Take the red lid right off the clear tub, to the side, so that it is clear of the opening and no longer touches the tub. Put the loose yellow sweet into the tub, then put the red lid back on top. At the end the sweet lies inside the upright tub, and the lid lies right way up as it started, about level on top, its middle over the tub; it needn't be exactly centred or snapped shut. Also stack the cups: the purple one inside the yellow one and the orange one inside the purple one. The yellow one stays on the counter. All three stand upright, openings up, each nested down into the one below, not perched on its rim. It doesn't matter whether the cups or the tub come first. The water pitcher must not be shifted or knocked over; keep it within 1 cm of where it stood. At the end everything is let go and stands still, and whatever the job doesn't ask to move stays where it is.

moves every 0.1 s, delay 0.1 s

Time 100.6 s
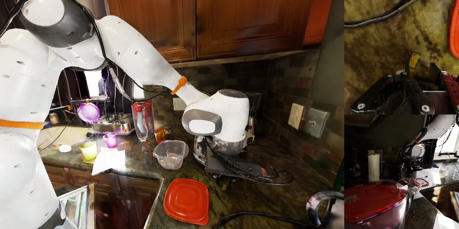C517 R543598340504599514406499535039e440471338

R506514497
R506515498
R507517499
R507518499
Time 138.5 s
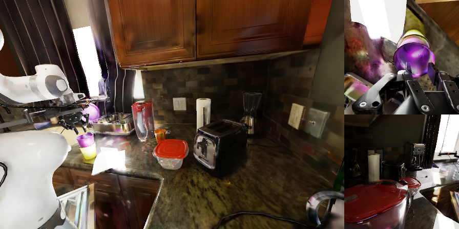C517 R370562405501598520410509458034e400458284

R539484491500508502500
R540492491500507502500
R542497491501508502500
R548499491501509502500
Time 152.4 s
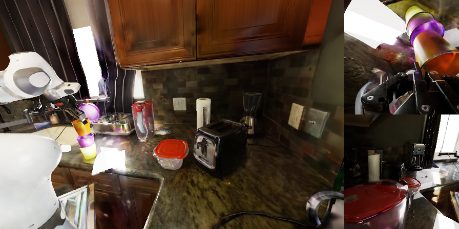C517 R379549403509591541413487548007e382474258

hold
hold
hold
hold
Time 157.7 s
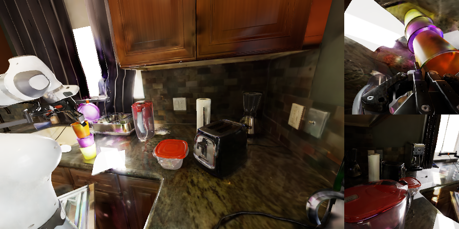C517 R377552403510591539413489548007e381472260

R502512502
R502513502
R502513502
R501512502
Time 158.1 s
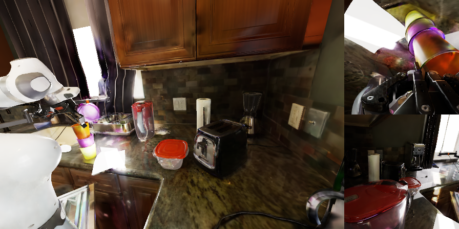C517 R377554403510592539413490548007e381472261

R501512502
R501513502503500501493
R501512502503500501493e496500501
R501513502e495500502
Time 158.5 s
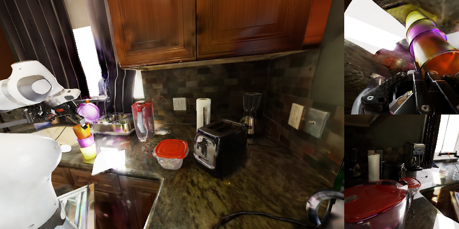C517 R377557403511591539413490548007e381471262

R501513501502500502493
R501512501502500502493
R501512501502500502493
R500513502502499502493
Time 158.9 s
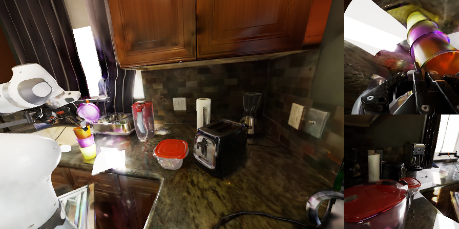C517 R377559403512591539413491548007e380471263

R500512502502500503493
R500513501502500503493
R500514501502500503493
R500513501502500502493
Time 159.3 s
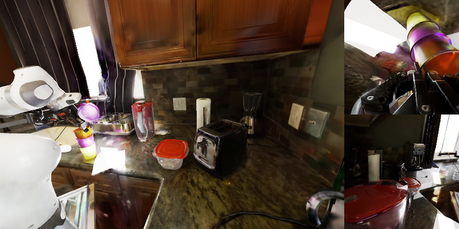C517 R377561403511591539413490548007e380470264

R500512501502500502493e495500502
R501511501502500502493
R501511501503500502493
R502511501503499502493
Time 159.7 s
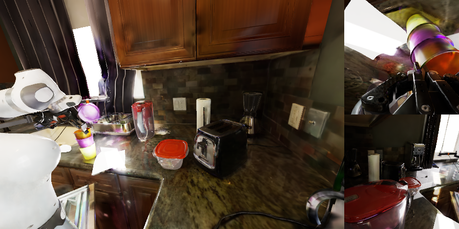C517 R377564403511591539413490549007e379469265

R502511501502499502493
R502511500
R502510501
R502512500
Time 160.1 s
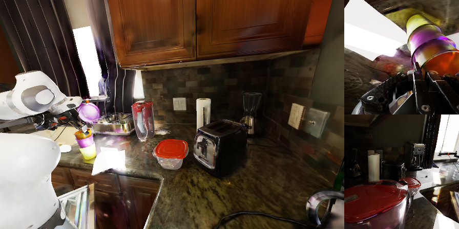C517 R377565403511591539413489549007e379469266

R503511500
R503510500
R504509499
R504509499e496501500
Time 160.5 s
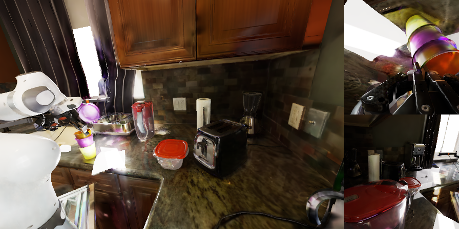C517 R376566404510591540413489548007e379468267

R504509498
R504509498
R500500500500500500493
hold
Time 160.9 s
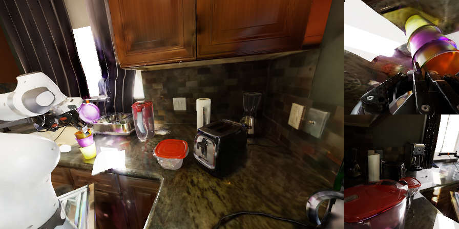C517 R376566404510591540414488549007e378468267

R500499499
hold
hold
hold
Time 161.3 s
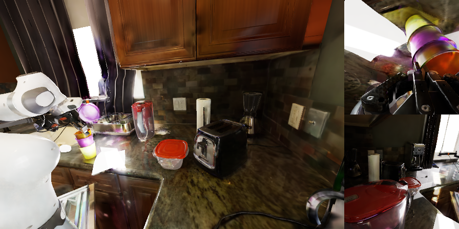C517 R376566404510591541413488549007e378468267

R500499499500500500527
R500499499500500500527
R500498499500500500526
R500497500500500500516
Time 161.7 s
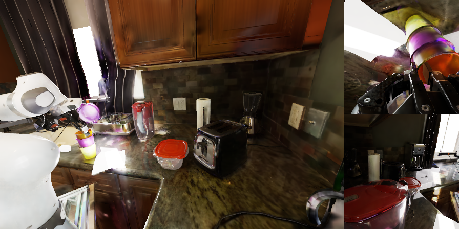C517 R376566404510591541414488549022e377469267

R500491500500500500508
R500486500
R499469498500500501514
R498455496500500501514
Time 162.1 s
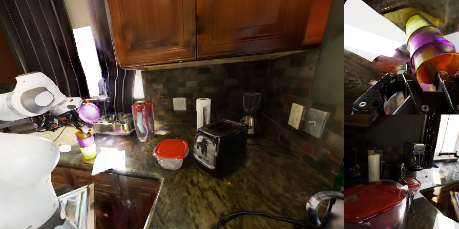C517 R376565404511591540414489549036e377470265

R498448492501500501540e499527466
R497447488501499500531e500530464
R498458488501499500540
R499468489501500500532
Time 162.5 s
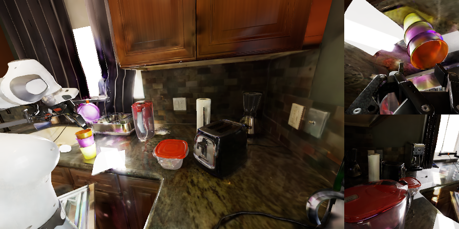C517 R375553402510591539414488549061e376475258

R501480493501500500523
R501489496501500501514
R501493498500500501505
R500495499
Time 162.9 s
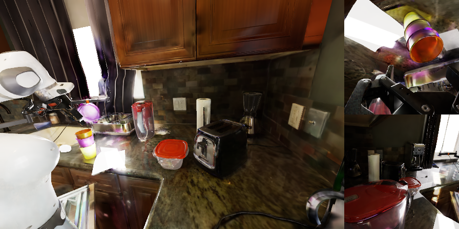C517 R375548400511591541414488549088e375480254

R500496499
R500495499
R500496500
R499496499
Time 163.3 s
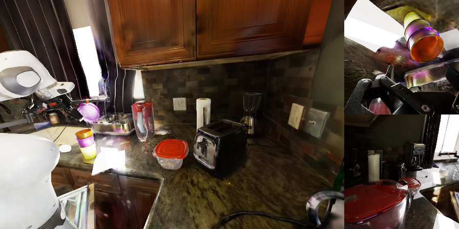C517 R376548400510591540414488549088e375480254

R498498499
R498499499
hold
hold
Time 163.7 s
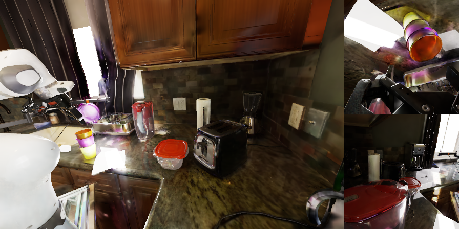C517 R375547399509591540413488548088e376480253

hold
hold
hold
hold
hold
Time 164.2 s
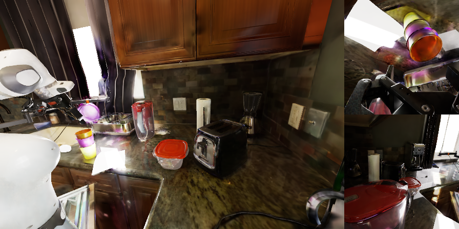C517 R375547399510591540413488548088e377480253

hold
hold
hold
hold
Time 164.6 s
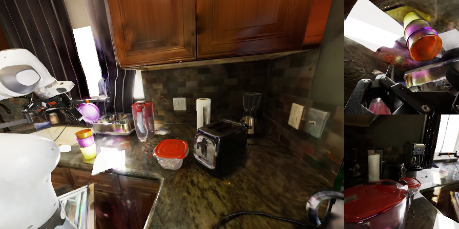C517 R375547399510591540414488549088e377480253

hold
hold
hold
hold
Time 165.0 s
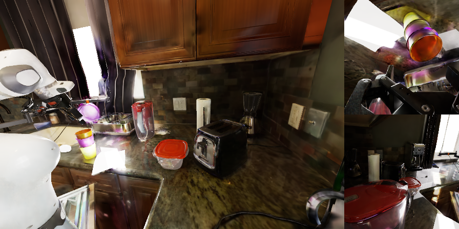C517 R375547399510591540414488549088e377480253

done
